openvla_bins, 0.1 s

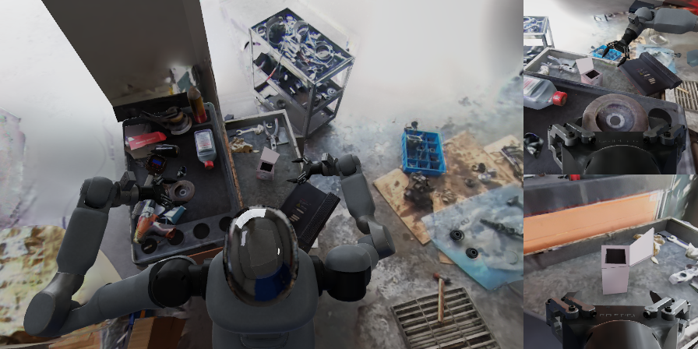R 131 -16 1455, -81 6 59, 26 -86 45, 102. L -298 65 1153, 72 1 70, 45 75 -48, 98. Camera 1198, -1 -46 -89

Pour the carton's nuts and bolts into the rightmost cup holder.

124 128 133 128 128 128 255 128 128 128 128 128 128 210
